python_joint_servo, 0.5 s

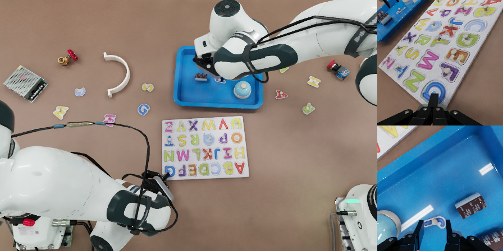R joints 35 38 10 -100 -10 138 -96, 467 -55 52, -1 1 -100, 55 83 0, 36. L joints -105 18 10 -154 107 139 -139, 90 133 22, 62 -36 -70, -74 -57 -36, 0. Camera -110 23 1043, 35 3 -93, 1 -100 -3
right.servo_j([0.613, 0.659, 0.181, -1.748, -0.166, 2.401, -1.667])
right.gripper.move(0.036)
left.servo_j([-1.833, 0.305, 0.169, -2.689, 1.865, 2.420, -2.424])
left.gripper.move(0.000)

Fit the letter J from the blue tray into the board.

right.servo_j([0.594, 0.679, 0.197, -1.741, -0.222, 2.409, -1.829])
left.servo_j([-1.831, 0.348, 0.163, -2.675, 1.869, 2.429, -2.440])
